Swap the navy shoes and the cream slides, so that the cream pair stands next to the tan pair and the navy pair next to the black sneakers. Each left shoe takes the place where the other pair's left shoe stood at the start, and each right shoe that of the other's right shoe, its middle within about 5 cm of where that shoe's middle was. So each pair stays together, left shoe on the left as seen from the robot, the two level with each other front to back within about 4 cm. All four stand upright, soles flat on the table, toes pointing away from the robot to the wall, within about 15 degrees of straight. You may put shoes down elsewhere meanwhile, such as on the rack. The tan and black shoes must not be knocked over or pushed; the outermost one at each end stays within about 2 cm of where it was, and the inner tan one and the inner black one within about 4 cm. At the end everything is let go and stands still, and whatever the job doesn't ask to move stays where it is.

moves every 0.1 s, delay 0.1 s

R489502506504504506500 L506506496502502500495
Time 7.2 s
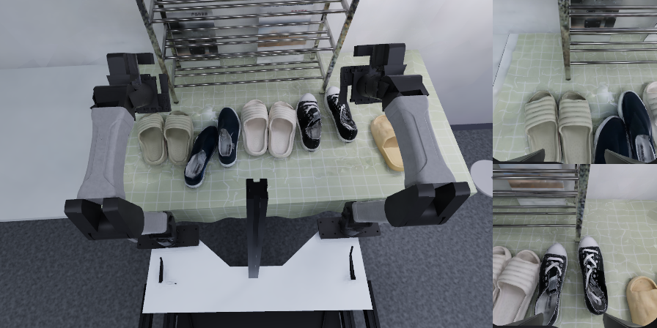C563 R577662384498568573600498505074 L428662377498569572600499504073

R478504512507508512500 L511512491503504501495
R466511512508509515494 L517524482502506501488
R461522508505508516494 L522535476499507501495
R461527506503508516500 L522540475498507502495
R463527506503508516500 L521540476498507502496
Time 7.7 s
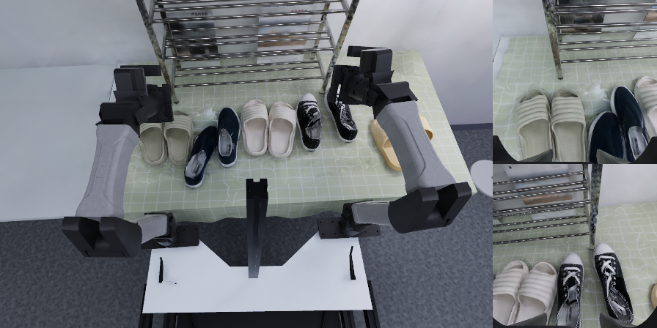C563 R566664387492562578599511501066 L434666371503566575600499497057

R463525507504509517500 L519539476499506502491
R462524507505509517500 L519538476499505502500
R475517506504507512500 L512529485499502502506
R475516506504507512492 L512529485498501501489
R473518506504508513492 L513532483498501501490
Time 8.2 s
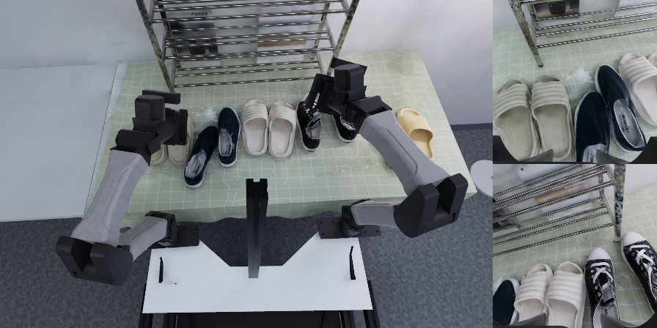C563 R550672388486556581595530496063 L443677362510565575599501485045

R464525505503507515500 L517540475498503502500
R474523502501505511500 L511533480497502502500
R475522504501506512500 L510532481497502502492
R472525507502507513500 L512532481498502502492
R464533505501507514500 L517540474497505502500
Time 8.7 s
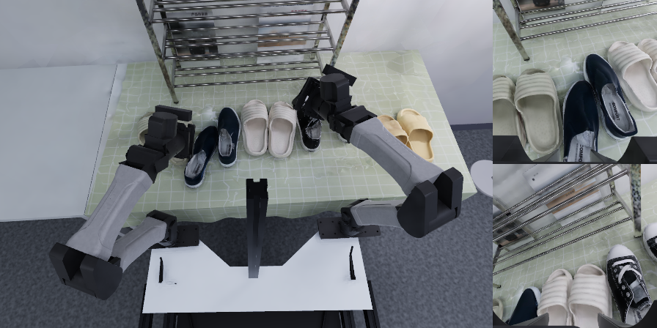C563 R538674389480548586588547494060 L450687354516565575597502477031

R460540504500506514492 L513538476496504502500
R462539505500507515492 L508532482496502503495
R463535506501508515500 L505526486497501503495
R463532506502508516500 L503521491497500502500
R463532505502508516500 L498517494497498502500
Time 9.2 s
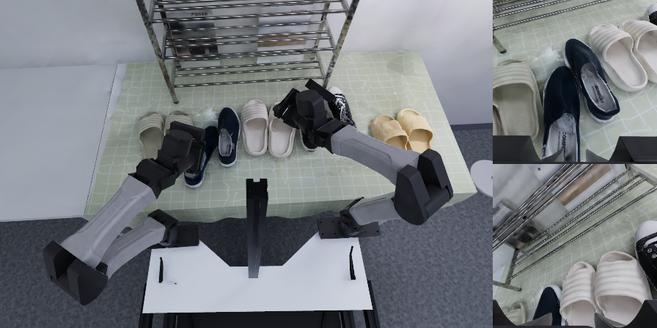C563 R520685389475542587578562493052 L456695347522566572595503468029

R465534504502508515500 L496514497497497502500
R468536502500507513492 L496514496497498502500
R473535501500506511492 L496515496497498502500
R479533500499505508500 L496515496497498502500
R485530499499504506500 L496513496497498502500
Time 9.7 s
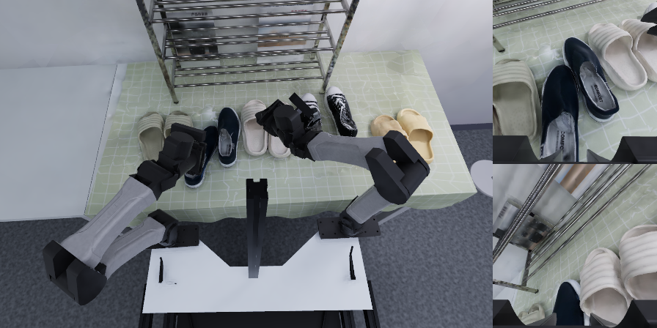C563 R506693389472536589567574491044 L456696347521567572595503469029

R489529497498504504500 L498508497
R492528496497503502500 L500504498
R495529495497502500500 L500503499
R497529495496502499500 L499502499
R498529494496502499500
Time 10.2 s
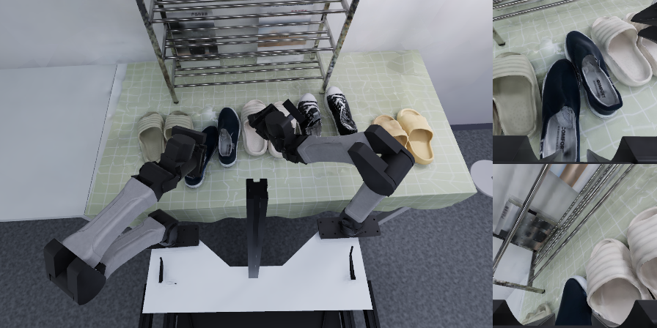C563 R501696390471534590562578490044 L456698346520568571595503471029

R498529494496502498500
R498529494496501498500
R499529494496501497500
R501526494496501497500
R502524494496501497500
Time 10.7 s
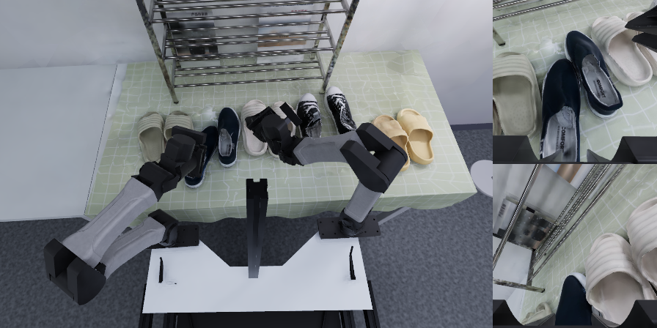C563 R499699389471534590561579489044 L456698346520568571596503471029

R503522495497501497500
R504522495497501497500
R504523495496501496500
R504524494496501496500
R504523494496500496500
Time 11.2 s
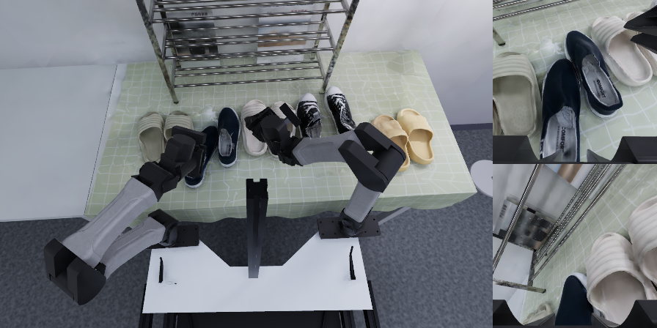C563 R498700389472534590560579489044 L456698346520568571596503471029

R504517494497500497500
R503508497
hold
hold
hold
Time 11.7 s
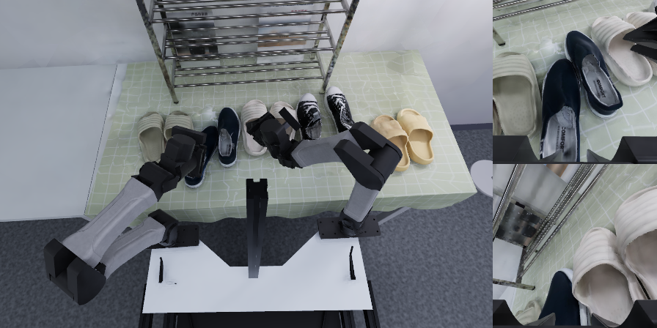C563 R499705388473537589563577487044 L456698346520568571596503471029

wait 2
R496501508 L505507508502501499500
R492503515500499501500 L509514516504502497500
R489506523 L511523520504502497500
R485502528 L511523523505502497500
R486496532503499504500 L513516525506502496500
R487494531504499504500 L514509526508503495500
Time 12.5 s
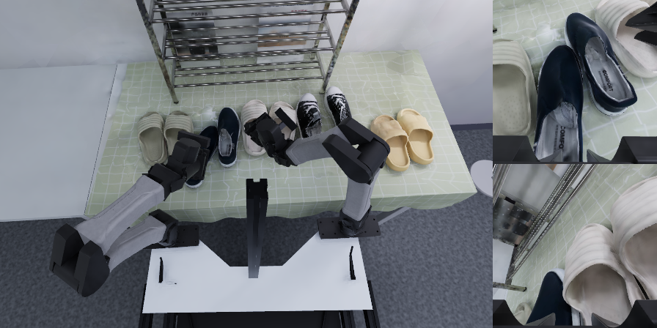C563 R497711393475540588564575484044 L455711348516571568596505471029

R489496528503498503500 L515503527508503495500
R490498526503498503500 L514503526508503495500
R492500522502498502500 L512504523506502496500
R493503518502498501500 L510507519504502497500
R493500513502498501500 L508502515504502497500
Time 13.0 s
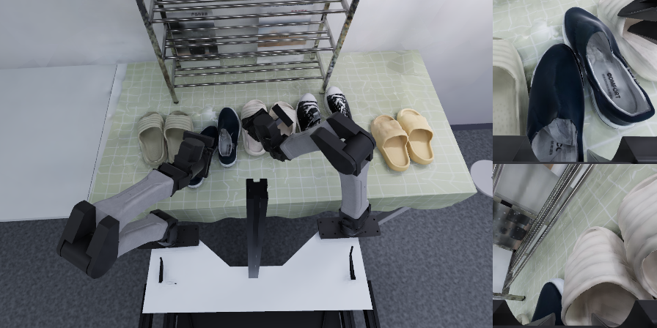C563 R495715399475539589562576484044 L457718354517571569596506471029

R494495511502497501500 L508497512504502497500
R495491510503498501500 L507492510505502496500
R495491510502498501500 L507492509504502496500
R495492509502498500500 L506493507504502497500
R495493509502498500500 L505493507503502497500
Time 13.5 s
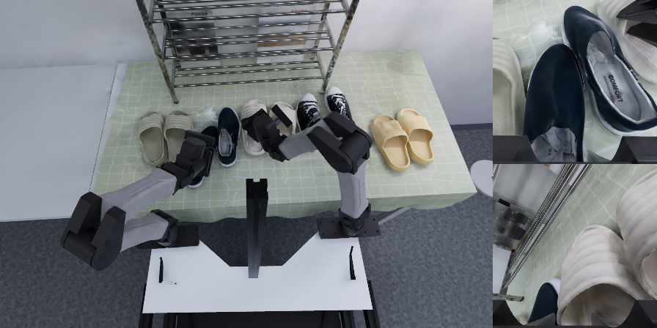C563 R494715400475538589562577484044 L458719356517570570596505471029

R497494507502498500460 L505494505503502498470
R499498504501498499460 L503496504502501498470
R500500502500499499470 L503497502501501499483
R501503500499499499490 L500497502501500500492
R502505499499500499491 L500497502501500500492
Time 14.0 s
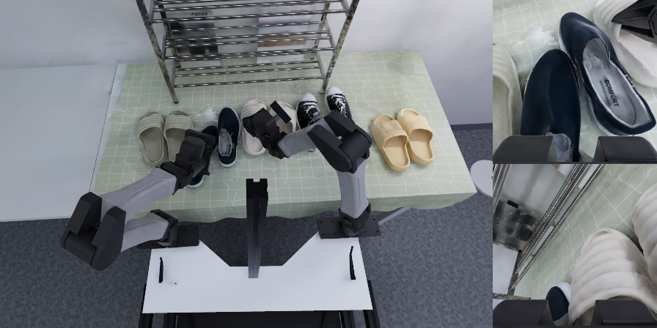C563 R493713402472536589561578488009 L459718357520568570595504469008

R502504499499500499491 L500497502501500500492
R502504499 L500498502
R499502502497501498491 L495493498499500501492
R497500505496501497491 L490489494496500502492
R497492505496501497491 L490477493496500503492
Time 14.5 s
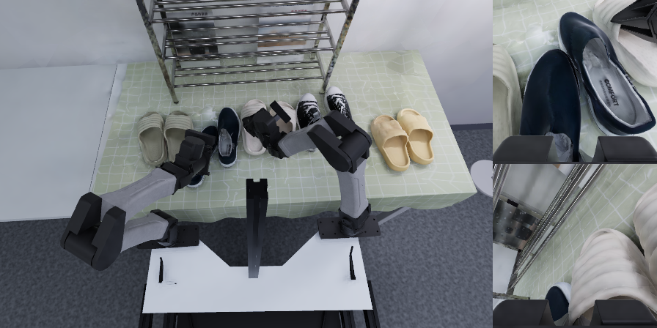C563 R492713403473537589562577487009 L458718356521569569595503468008

R499485502496501497491 L491466492496499503492
R500468499497500498491 L497447497
R501452498 L500430504502499500492
R501432497 L501419509506497498492
R499414499502500503491 L500416510507495497492
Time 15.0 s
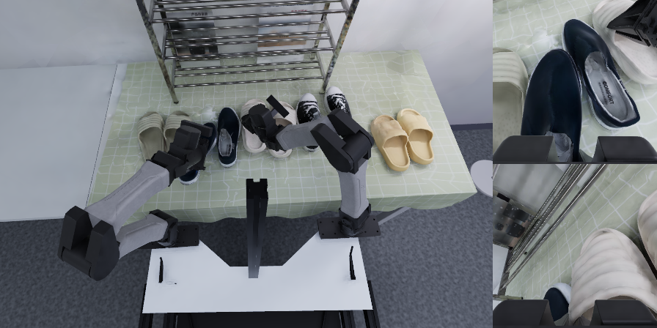C563 R492709403475545586567572482009 L458700356520572567595503469008

R498426500504500504491 L497443504505495498492
R502424498505499505491 L509456510503492499492
R508426495505498505491 L521464517502488500492
R522442491503498503491 L532472524501487500492
R533449489504499504491 L538477528503487499492
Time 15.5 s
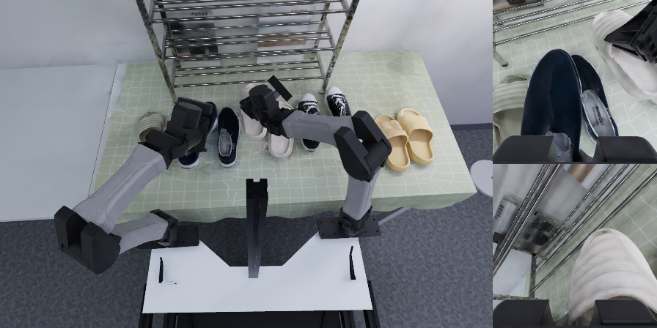C563 R492689404472541587565575485009 L462685361518570569596504472008

R540460486504499503491 L534484527504486499492
R545478481503498502491 L533488527504485499492
R545492479 L535487527504485499492
R542496478500497500491 L535485528505486499492
R539491480502497501491 L535484528506487499492
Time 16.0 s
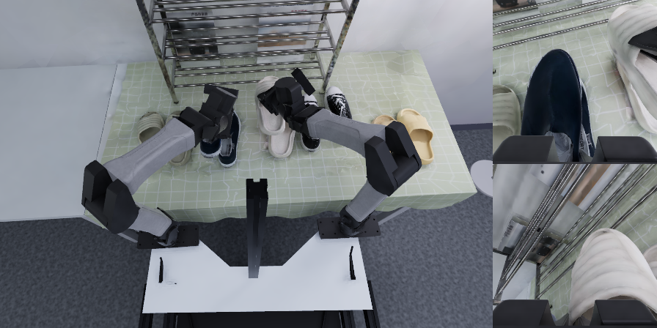C563 R511682402473541587563576484009 L480685372510572568598505481008

R537485480504496502491 L535485527506487499492
R537485480504496502491 L535486525505488500492
R525485484504496502491 L524486518505489500492
R523487484504496502491 L524487518505490499492
R525489483504496501491 L524487519505490499492
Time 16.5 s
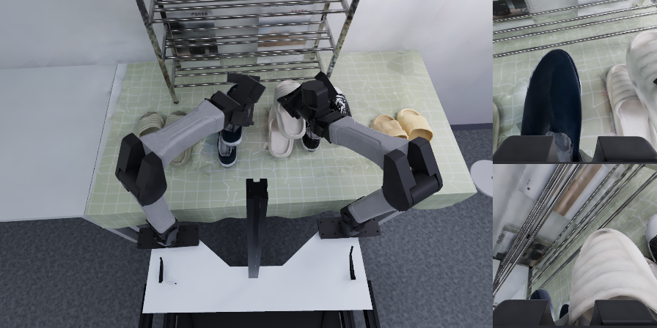C563 R525682399472541587563576484009 L493685381506571570599504488008

R532492480503497501491 L532488524505490499492
R528490484504498501491 L528489519505491499492
R526490484504498501491 L524495515505492500492
R524492484503497501491 L518499511504493501492
R525494485503498501491 L516501512504494501492
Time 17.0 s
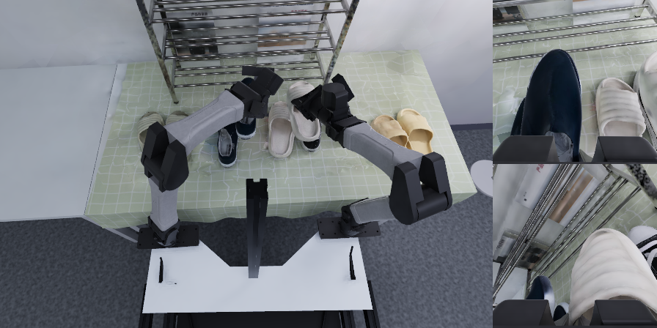C563 R538681396471540587562577485009 L504686390502570571600503493008

R522493486503499500491 L515501511504495501492
R516494486503498500491 L513497509504495501492
R511494487502498500491 L512494508505495500492
R510495488 L511492506505495500492
R508495489502499500491 L508492505505496500492
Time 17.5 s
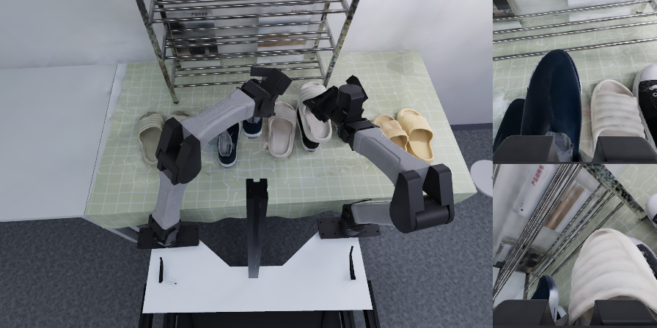C563 R547681396473539588562577485009 L509691393501571570600504495008

R507496488 L508493505505496500492
R507496489 L508493505505496500492
R508496489502500500491 L509493506505496500492
R507495490 L509491505506496500492
R503495490 L507489504506496500492
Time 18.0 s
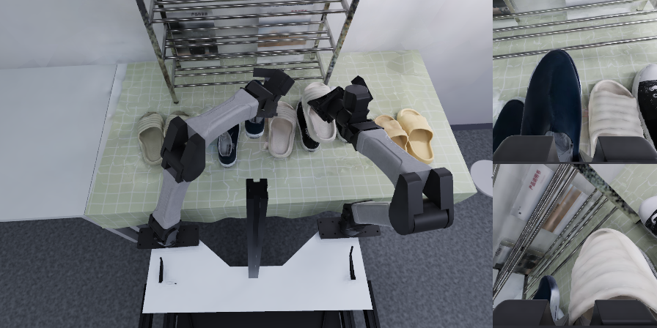C563 R550681395473539588562577484009 L511693395500572570600505495008

R500495490 L505488503506496500492
R499495490 L505487503506496499492
R499495491 L504486503506496499492
R500495491 L504487503506496499492
R500496493 L504488503505496499492
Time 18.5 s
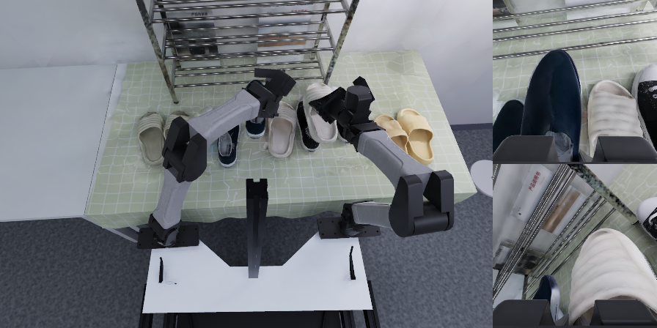C563 R551680394473539588562577485009 L512692395500570571600505496008

R499497496 L502492502503497500492
L499497502
L496502500
L496505499
L497504498
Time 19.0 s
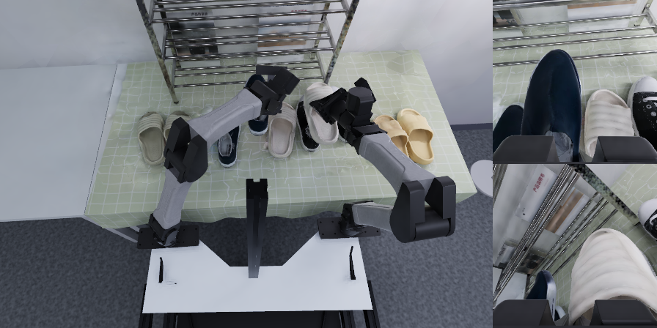C563 R551679393473538589562578486009 L513690396498567574600504499008

L498503499
hold
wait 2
L503507502501500497492
L506516503501499495492
L506528502501499495492
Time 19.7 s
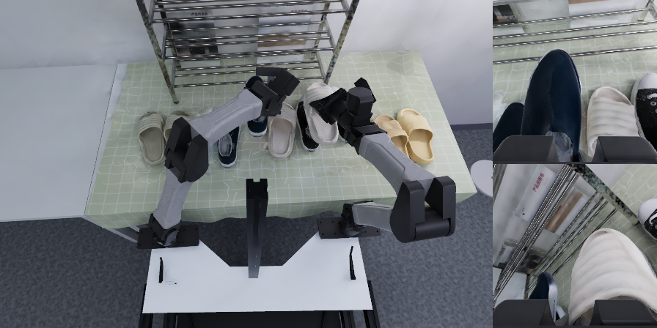C563 R551679393473538589562578486009 L512691396497568573600505499008

L505536500500499496492
L505535500500499497492
L506530501501500496492
L507527503502500496492
L506527502502500496492
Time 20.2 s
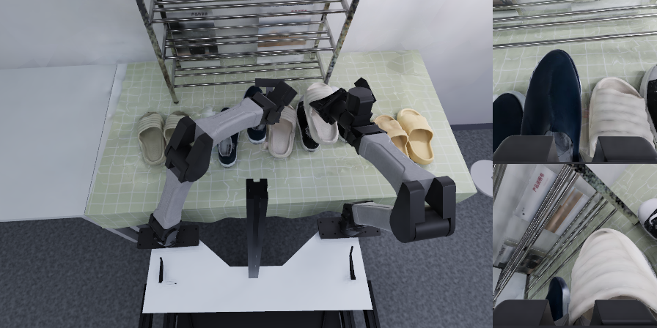C563 R551679393473538589562578486009 L512704395496569572600505500008

L506525502501500497492
L506524502501501497492
L505525501501501497492
L504526500
L502527499
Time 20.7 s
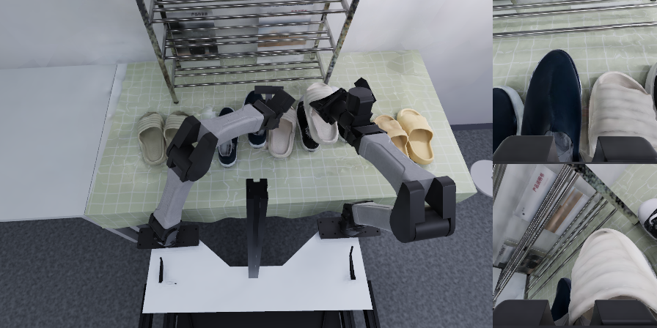C563 R551679393473538589562578486009 L512711395497569572600504501008

L502527498500501499492
L503521498
L505515499499500499492
L510509500
L513506500501501498492
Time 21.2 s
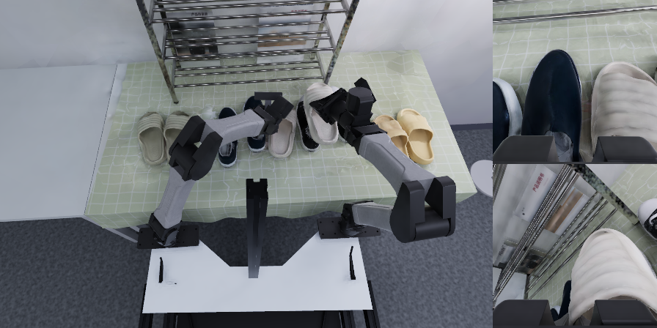C563 R551679393473538589562578486009 L512717395496570571600505501008

L514502501
L511501499
L510501499
L509501499
L508501499500501498519
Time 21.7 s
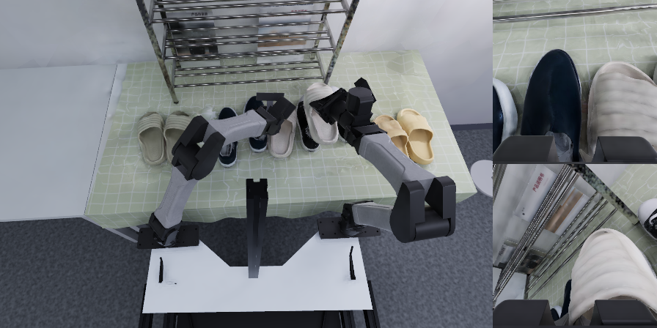C563 R551679393473538589562578486009 L513718395496569572600505501008

L508501499500501498519
L507501499500501498518
L504505497
L503507496
L502507497
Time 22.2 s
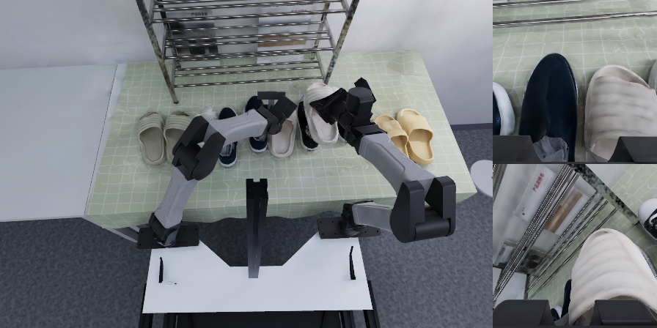C563 R551679393473538589562578486009 L515716396497568573600504501027

L500501491
L498496485498500500500
L496491478497500502500
L492486473496500503500
L491470470495501503500
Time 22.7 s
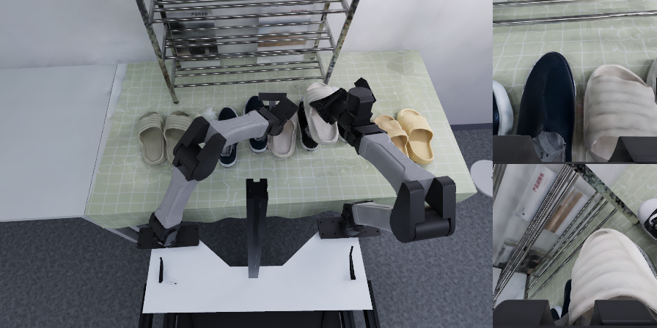C563 R551679393473538589562578486009 L516716394496568573600505502027

L491453469496501502500
L489434475499501498500
L488420483503501494500
L472435485503500495500
L459458482
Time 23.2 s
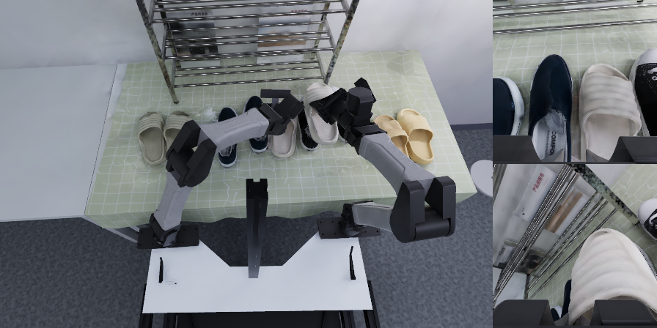C563 R551679393473538589562578486009 L517698387500566575600500500027

L448484479
L444503478496499504500
L444507483497499504500
L445502485
L448496486499501500506
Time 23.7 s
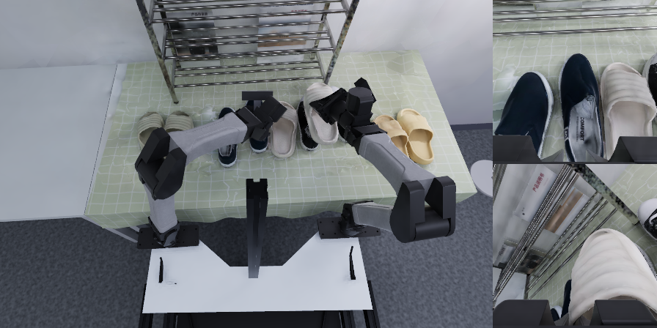C563 R551679393473538589562578486009 L499698378497568573600502502027

L451494486500501499506
L452495486
L454499486
L458500487
L464501488499502501500
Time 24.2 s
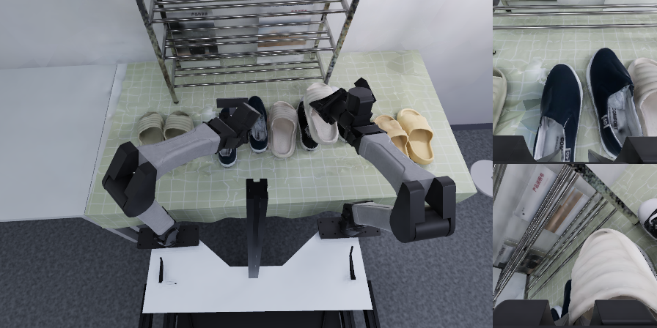C563 R551679393473538589562578486009 L483697372497567574600500504033

L470500489
L474501490
L479501491498502502500
L480501492498501502500
L481502492498501502500
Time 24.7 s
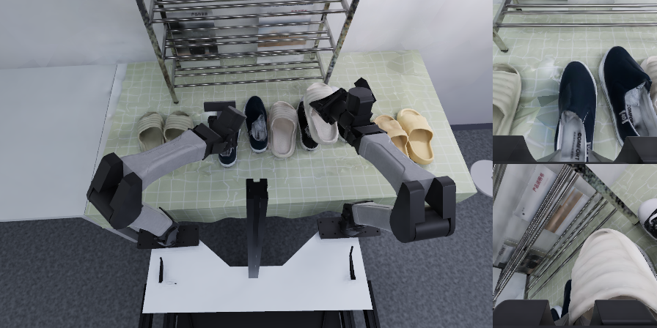C563 R551679393473538589562578486009 L477697370497567574600500505033

L479503491498501502500
L479502491498501502500
L480501491
L480501491
L482502492498502502500
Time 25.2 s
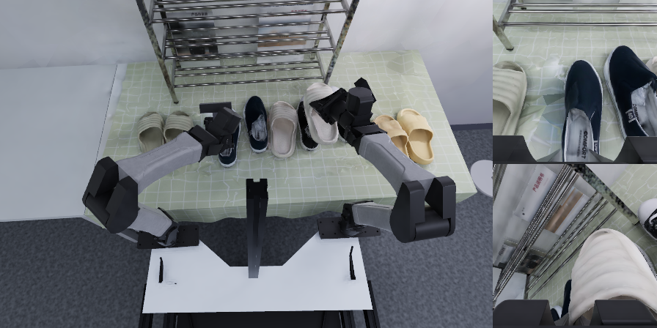C563 R551679393473538589562578486009 L474698369496567575600499506033

L485502492498502502500
L488502493498502502500
L489503493498502502500
L489502493498502502500
L489502493498502502500
L490502494498501502500
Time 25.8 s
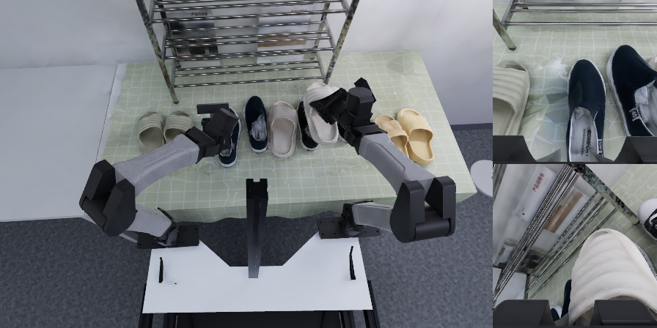C563 R551679393473538589562578486009 L472698369496567574600500505033

L493502495
L495503496
L496504496
L496504497
L497502497
